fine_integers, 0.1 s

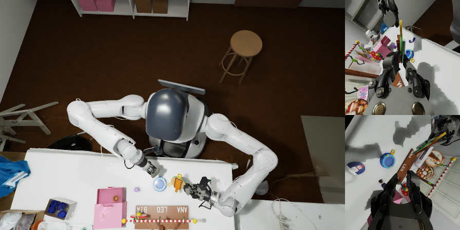R 316 -26 194, 28 63 -72, 35 63 69, 24. L 343 159 174, -13 -97 -19, -78 22 -59, 6. Camera 328 77 1340, -31 -8 -95, -25 97 0
31571,-2570,19372,6701,27210,11094,2390,34258,15947,17353,7789,-18666,14479,568

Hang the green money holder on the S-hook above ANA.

31581,-2575,19374,6700,27218,11099,2437,36291,17679,16734,9357,-17101,14677,0
